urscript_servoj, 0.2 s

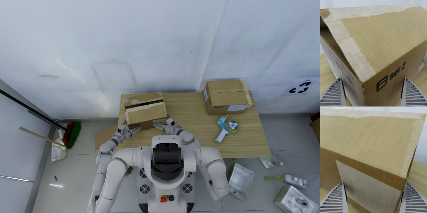R joints -85 -18 -19 -147 -7 -45 18, 392 33 91, 67 56 -48, 65 -76 2, 120. L joints 110 21 -29 -141 -20 21 -32, 360 247 91, 77 -42 -48, -48 -87 -1, 120. Camera -198 15 1373, 48 1 -87, -1 -100 -2
servoj([-1.4832, -0.3167, -0.3399, -2.5628, -0.1247, -0.7915, 0.3198]) # right
rq_move(0) # right
servoj([1.9154, 0.3649, -0.5039, -2.4548, -0.3430, 0.3690, -0.5596]) # left
rq_move(0) # left

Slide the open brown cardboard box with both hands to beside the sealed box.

servoj([-1.5257, -0.3301, -0.2898, -2.6015, -0.0947, -0.7725, 0.3531]) # right
rq_move(2) # right
servoj([1.9353, 0.3597, -0.4779, -2.5072, -0.3387, 0.3768, -0.5503]) # left
rq_move(2) # left
